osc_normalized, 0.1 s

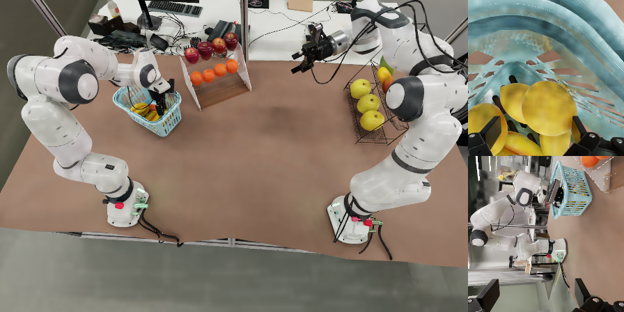R 511 -202 407, -41 87 -25, 18 -20 -96, 89. L 440 425 94, -23 -7 -97, -95 -20 24, 87. Camera -286 2 1112, 44 2 -90, 7 -100 1

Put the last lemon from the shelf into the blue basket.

[0.000, 0.000, 0.000, 0.000, 0.000, 0.000, -1.00, -0.005, -0.004, 0.022, -0.007, 0.005, -0.001, -0.94]
